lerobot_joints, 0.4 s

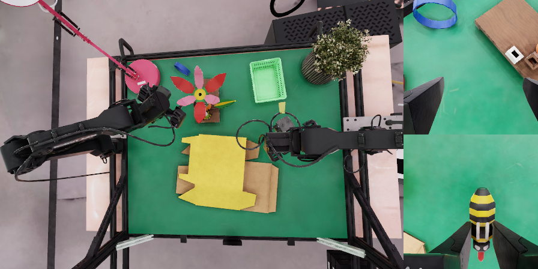R joints 0 90 54 -54 1 62, 2 -205 64, 2 1 -100, 48 -88 0, 17. L joints 23 75 41 -25 -16 -24, 158 196 108, 44 -35 -83, -62 -79 0, 69. Camera 0 1 854, 4 12 -99, -2 -99 -12
{"right_j1.pos": 0.4, "right_j2.pos": 89.6, "right_j3.pos": 54.3, "right_j4.pos": -54.0, "right_j5.pos": 1.3, "right_j6.pos": 62.1, "right_grip.pos": 22, "left_j1.pos": 23.1, "left_j2.pos": 75.1, "left_j3.pos": 40.9, "left_j4.pos": -25.4, "left_j5.pos": -15.9, "left_j6.pos": -23.8, "left_grip.pos": 88}

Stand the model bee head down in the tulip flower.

{"right_j1.pos": 7.5, "right_j2.pos": 86.2, "right_j3.pos": 45.3, "right_j4.pos": -49.0, "right_j5.pos": 1.7, "right_j6.pos": 69.3, "right_grip.pos": 0, "left_j1.pos": 35.0, "left_j2.pos": 85.5, "left_j3.pos": 53.3, "left_j4.pos": -35.2, "left_j5.pos": -7.1, "left_j6.pos": -14.8, "left_grip.pos": 96}
